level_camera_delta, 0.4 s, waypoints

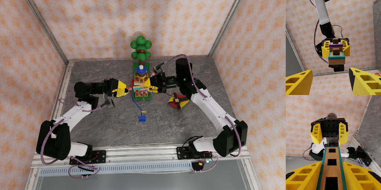R 21 605 417, -99 12 -11, 10 98 19, 31. L -82 609 405, 99 -11 -9, 13 97 22, 53. Camera 956, 0 85 52, 100 0 0

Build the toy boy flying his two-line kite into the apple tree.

R500500500500500500469 L508507508499499502501
